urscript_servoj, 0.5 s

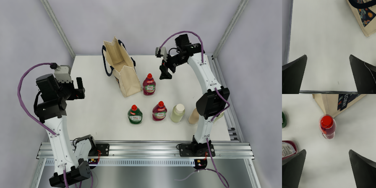R joints 15 111 118 -72 -42 -55, 387 -102 244, 13 73 -67, 98 -17 0, 85. L joints 20 49 72 -56 16 11, 232 346 298, 85 1 -53, 1 -100 0, 85. Camera -179 4 938, 52 2 -86, 1 -100 -1
servoj([0.2600, 1.9438, 2.0680, -1.2524, -0.7399, -0.9541]) # right
rq_move(2) # right
servoj([0.3451, 0.8520, 1.2492, -0.9771, 0.2841, 0.1871]) # left
rq_move(1) # left

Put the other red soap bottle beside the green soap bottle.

servoj([0.2653, 1.9437, 2.0587, -1.2367, -0.7321, -0.9443]) # right
rq_move(1) # right
servoj([0.3485, 0.8555, 1.2404, -0.9690, 0.2799, 0.1905]) # left
rq_move(0) # left
